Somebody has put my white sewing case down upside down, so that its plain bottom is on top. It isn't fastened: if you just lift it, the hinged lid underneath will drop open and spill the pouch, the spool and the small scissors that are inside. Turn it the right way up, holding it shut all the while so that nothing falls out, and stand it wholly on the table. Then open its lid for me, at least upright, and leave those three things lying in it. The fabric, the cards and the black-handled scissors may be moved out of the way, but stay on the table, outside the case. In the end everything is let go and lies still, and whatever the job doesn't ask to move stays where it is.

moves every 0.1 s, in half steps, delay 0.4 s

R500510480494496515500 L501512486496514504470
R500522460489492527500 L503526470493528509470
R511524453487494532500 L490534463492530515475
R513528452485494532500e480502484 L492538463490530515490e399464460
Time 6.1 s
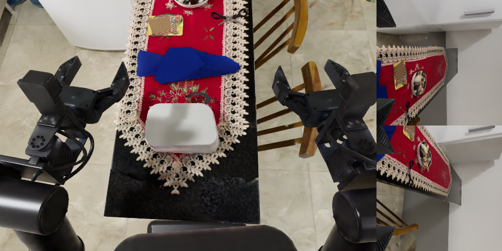C570 R560630332488528595599500513103e571657207 L450627333518524595598497483104e433658210

R513524454485494534500e508498481 L492538463490530515500e399456462
R523530455485496532500 L488540463490532515500
R527532455483498530500 L492542463487532513500
R517532454483496530500 L492542463488530515500
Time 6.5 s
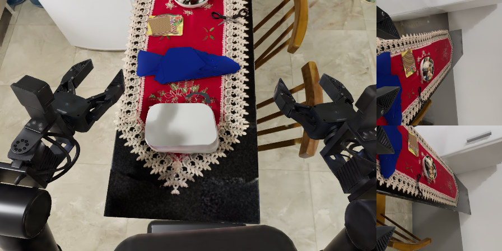C570 R558634324474532591596520520103e566658205 L452630327535529589593501463075e422655205

R521530455485496530500e515494470 L496538462490532515500
R515532454485494532500e518492462 L496538462489532513500
R517536454483494532500 L492540463489532513500
R513534452483494532500 L494538462489532513500
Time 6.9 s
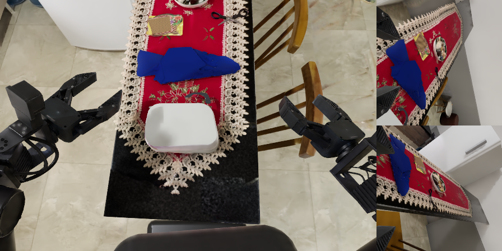C570 R558638314460533586587545523103e567657201 L451637319552538576581506442074e404646199

R511532453483494532500e532482446 L494540462490532515500
R509536453483492532500e541476435 L496538464492532515500
R507542451481490530500 L498540466489532513500
R503536451481490532500 L503542470489532513500
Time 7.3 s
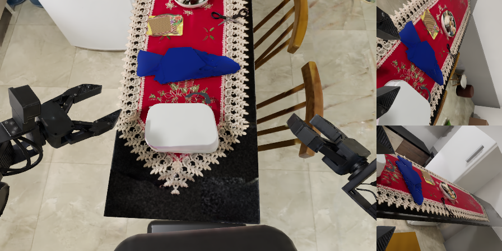C570 R559643304447530579572566523103e570656195 L452643311565548559563508423074e393636197

R502532462483492532500e536474456 L506542477489532513500
R501534468483492532500e542470455 L508540483489534513500
R493538473483490530500 L509536493493530513500
R494532485487492526500 L510532499495526511500
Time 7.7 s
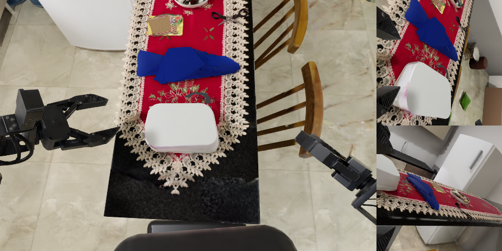C570 R560649295435524572552583519103e576652185 L452651304572557539542508410074e385627199

R493522493490492521500e539480488 L510524499495522509500
R494514499492494517500e545474485 L506518503497516506500
R493520495491494511500 L505512506499512506500
R494516497493496511500 L505510506498510504500
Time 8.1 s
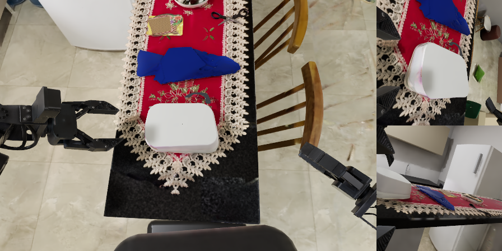C570 R560655289427516566531594512103e583648179 L454659300574565518520504402074e379620208

R494512501495498511500e531480493 L507508505498510504500
R494510503497496510500e541474490 L506510503498510504500
R491518495493494507500 L508508503498510502500
R496514496494498505500 L506506503500506502500
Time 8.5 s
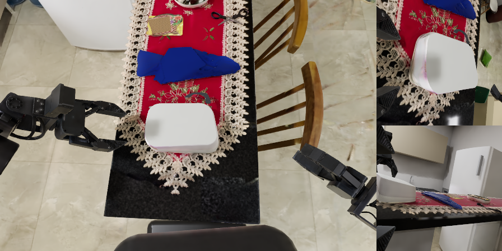C570 R559657288423511563520598508103e589645178 L456663300572569507508501400074e379618215

R498506498 L503500506
Re514490497
Re514490497
R498502496
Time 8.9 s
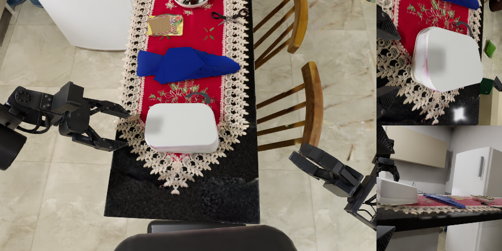C570 R558659289421507561513599506103e594642178 L457666300571571501502500400074e380619219

hold
hold
hold
hold
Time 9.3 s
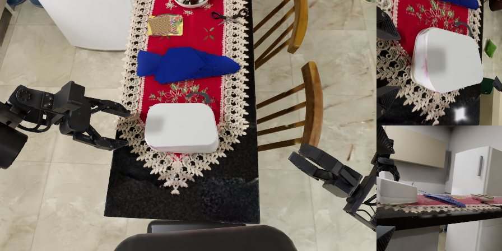C570 R558660289421507561513599505103e595641177 L457666300570571501501500400074e380619220

hold
hold
hold
R492508505499498506500 L527514505500502500500
R487516509495496511500 L551528511500504498500
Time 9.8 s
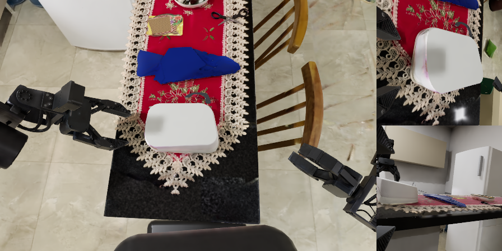C570 R558660289421507561513599505103e595641177 L457666300570571501501500400074e380620220

R489514507497496506500 L547520507
R489512509497496506500e517494512 L543508507
R487516511497496510500e520494516 L551506509
R483520510495496509500 L567500505
R481516512497498506500 L571496505
R483510514499498506500 L575494506
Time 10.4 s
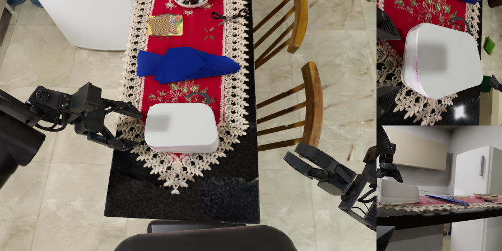C570 R556662290420504559507600503103e596642180 L465670301571571499499500400074e384625224

R484506516 L575492506
R484502516 L575492506
R483502514 L573492506
R481500514e501502506 L575492504
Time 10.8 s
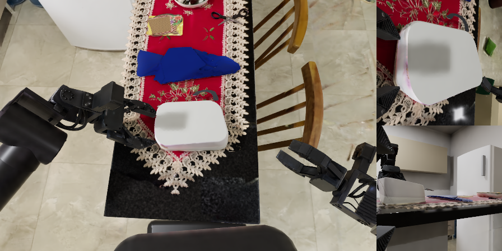C570 R552665292418501557502600501103e598642183 L477672303571571500500499400074e389630229

R483500512e501502506 L569492505
R488500505 L547494503
R491498507 L537494504
R489498509 L535498504
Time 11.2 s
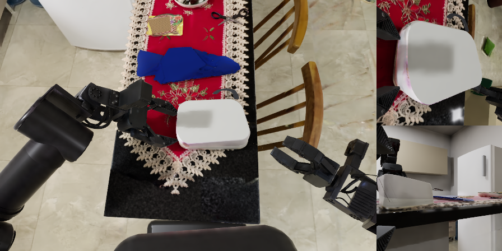C570 R549666295418500557500600500103e597644185 L491672304571571500500499400074e397635236

R489498509 L534498502
R491498507 L524498501
R493498507 L518498502
R493498507 L517498504
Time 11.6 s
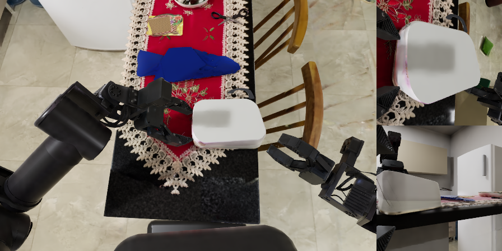C570 R547666296418500557501600500103e597644186 L500671304571570499499500400074e403637241

R495498507 L517500504
R494498505 L516500502
R493498507 L516500502
R493498507 L516498502
